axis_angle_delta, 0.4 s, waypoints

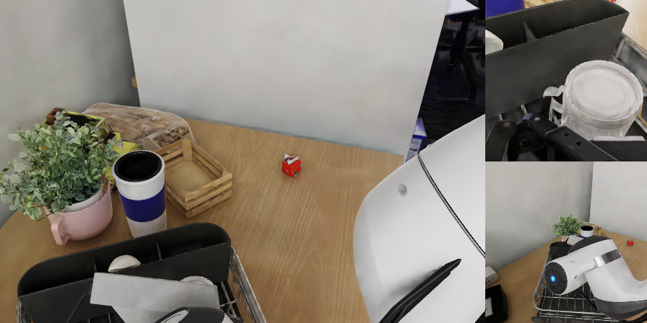R 648 103 105, 8 -84 -53, -99 -10 1, 88. Camera 477 502 736, 19 -74 -64, -97 -25 0

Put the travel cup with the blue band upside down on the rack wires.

position: -2.0 5.4 4.1; rotation: 0.23 -0.52 0.82 0.8; gripper: 8.8
